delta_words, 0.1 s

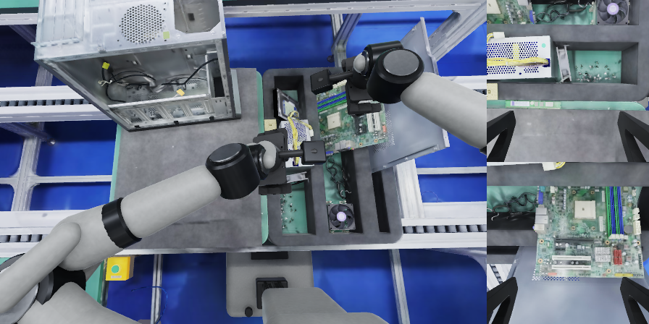R 266 563 297, 19 98 0, -2 0 100, 89. L 83 566 123, 42 91 1, 3 0 -100, 89. Base. Camera 770, -1 97 23, 100 1 0

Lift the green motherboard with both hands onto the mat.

R tipaway 0 close 1 L right 0 tipaway 0 B509498499
